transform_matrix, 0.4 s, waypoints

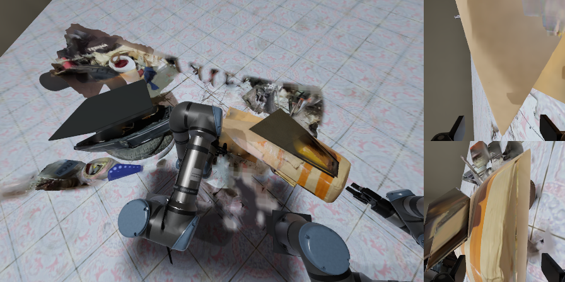R 246 -640 154, 65 69 -32, -7 -36 -93, 88. L 529 71 141, 94 -20 -26, -25 5 -97, 88. Camera 84 5 1017, 37 11 -92, 12 -99 -7
right matrix: 0.754 -0.074 0.653 0.246 -0.631 -0.358 0.688 -0.640 0.183 -0.931 -0.316 0.154; gripper: 0.088
left matrix: -0.210 -0.254 0.944 0.529 -0.978 0.050 -0.204 0.071 0.005 -0.966 -0.259 0.141; gripper: 0.088

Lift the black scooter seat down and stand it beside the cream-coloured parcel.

right matrix: 0.808 -0.052 0.587 0.241 -0.548 -0.432 0.716 -0.647 0.217 -0.900 -0.377 0.222
left matrix: -0.239 -0.396 0.887 0.510 -0.970 0.059 -0.235 0.123 0.041 -0.916 -0.399 0.182; gripper: 0.087
